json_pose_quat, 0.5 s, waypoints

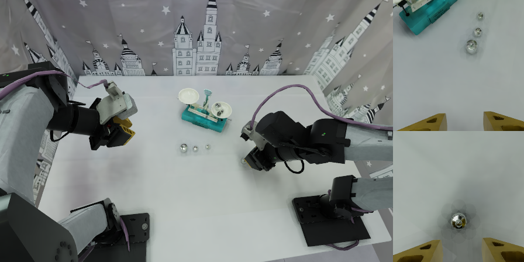R 164 -107 65, 33 26 -91, 63 -77 1, 26. L 209 242 184, 21 -66 -72, -95 -32 1, 25. Camera -73 127 626, 51 -11 -85, -11 -99 6
{"right": {"position": [0.164, -0.107, 0.065], "rotation": [0.068, -0.920, -0.330, -0.202], "gripper": 0.026}, "left": {"position": [0.209, 0.242, 0.184], "rotation": [0.224, 0.753, -0.541, 0.302], "gripper": 0.025}}

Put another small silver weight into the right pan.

{"right": {"position": [0.171, -0.098, 0.021], "rotation": [0.071, -0.920, -0.330, -0.201]}, "left": {"gripper": 0.026}}
